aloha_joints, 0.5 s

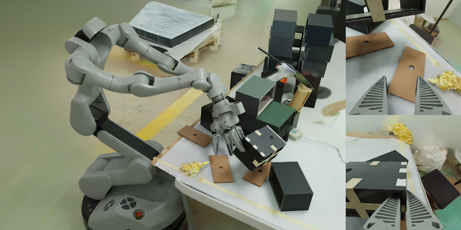R joints -8 23 7 -44 15 -57 -57, 799 -150 200, 60 -36 -71, -36 -92 15, 12. L joints 18 13 41 -50 -19 46 -44, 692 -29 43, 30 -63 -72, -75 -62 22, 77. Camera 927 -1468 1264, -28 78 -56, 94 34 0
[0.319, 0.232, 0.719, -0.878, -0.328, 0.794, -0.773, 0.64, -0.141, 0.394, 0.128, -0.774, 0.257, -0.990, -0.998, 0.10]

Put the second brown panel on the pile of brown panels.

[0.323, 0.287, 0.847, -0.964, -0.231, 0.625, -0.862, 0.87, -0.141, 0.394, 0.128, -0.774, 0.257, -0.990, -0.998, 0.00]
